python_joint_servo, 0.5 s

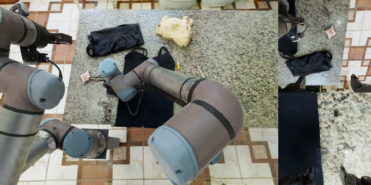R joints 131 -70 114 -134 -90 49, 313 163 32, 0 0 -100, 14 99 0, 54. L joints 72 -126 112 -101 -81 -16, 374 344 420, 46 1 -89, -1 100 0, 87. Camera 23 18 920, 30 1 -95, 4 -100 0
right.servo_j([2.280, -1.216, 1.991, -2.340, -1.564, 0.853])
right.gripper.move(0.054)
left.servo_j([1.261, -2.199, 1.949, -1.771, -1.419, -0.278])
left.gripper.move(0.087)

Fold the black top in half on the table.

right.servo_j([2.276, -1.208, 2.001, -2.356, -1.564, 0.850])
